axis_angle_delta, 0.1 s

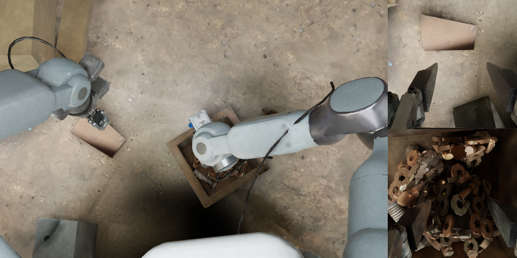R 335 -77 40, 7 -11 -99, 39 -91 13, 65. L 422 232 214, -1 0 -100, -60 -80 1, 56. Camera 107 20 1450, 21 -2 -98, -10 -99 0

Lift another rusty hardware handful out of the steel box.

right position: 0.0 -0.1 0.7; gripper: 2.4
left position: 0.0 0.0 0.0; gripper: 5.5
